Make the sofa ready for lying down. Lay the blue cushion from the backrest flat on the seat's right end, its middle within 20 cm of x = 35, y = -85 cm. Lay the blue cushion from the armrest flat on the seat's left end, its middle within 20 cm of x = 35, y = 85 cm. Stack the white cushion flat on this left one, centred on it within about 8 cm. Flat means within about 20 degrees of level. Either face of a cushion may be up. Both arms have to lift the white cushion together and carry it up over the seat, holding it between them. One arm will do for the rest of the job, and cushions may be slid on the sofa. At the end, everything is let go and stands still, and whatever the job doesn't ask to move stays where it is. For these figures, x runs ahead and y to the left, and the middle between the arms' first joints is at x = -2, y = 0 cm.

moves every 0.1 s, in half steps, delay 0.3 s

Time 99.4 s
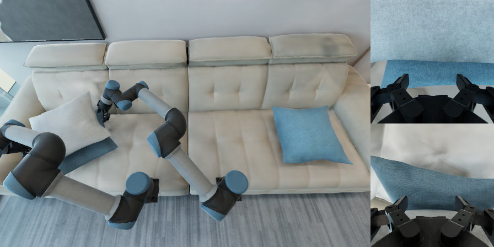C558 R349735409445579474556512418084 L265737360543578545555518418085

R544478528496500507500 L457492467492502503500
R547466531496500507500 L454482462490502505500
R549450530495500509500 L453468456490502505500
R549434530495498509500 L453454451489504504500
R546428527495498509500 L456448450489504504500
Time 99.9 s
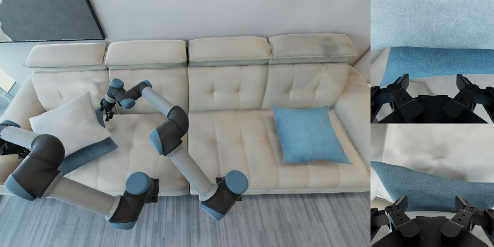C558 R354734413443577472556512418084 L259736356542580544554517417085

R543424527495498509500 L460444451489504504500
R534434522496500507500 L469452459490502505500
R529444518498500506500 L475460465492502503500
R521462513 L484474475495502503500
R513474509 L490486484
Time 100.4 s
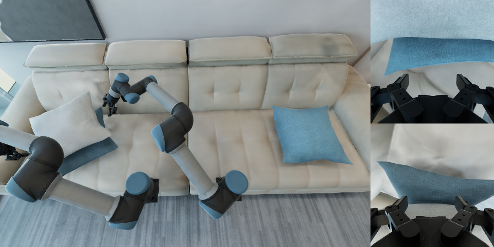C558 R361725417440574470556512418084 L253729350541583539552514416085

R509484505 L495494490
R504490504 L497500495
R503494503 L498502496
R503496503 L500504497
R501496501 L500504497
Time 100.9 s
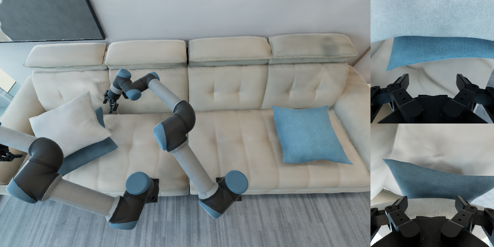C558 R363720418439573470556512418084 L251725347540584537551513415085

hold
hold
hold
hold
hold
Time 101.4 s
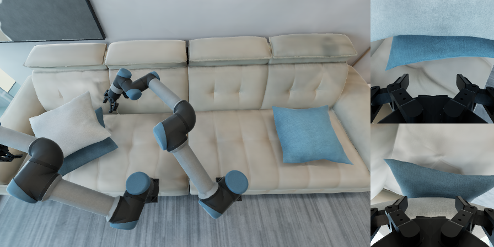C558 R363720418439573470556513418084 L250725347540584536551512415085

hold
hold
hold
hold
hold
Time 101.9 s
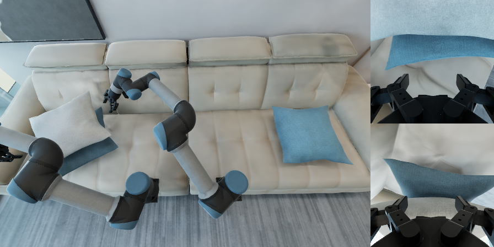C558 R363720418439573470556513418084 L250726347540584536551512415085

hold
hold
hold
hold
hold
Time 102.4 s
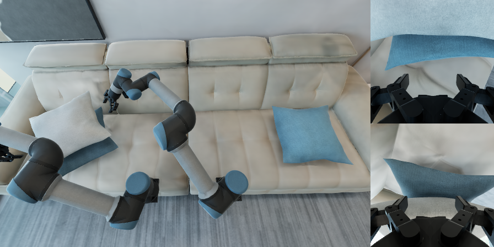C558 R363720418439573470556513418084 L250726347540584536551512415085

hold
hold
hold
hold
hold
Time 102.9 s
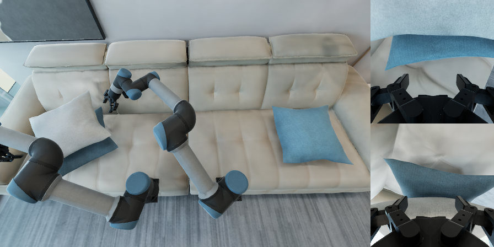C558 R363720418439573470556513418084 L250726347540584536551512415085

done
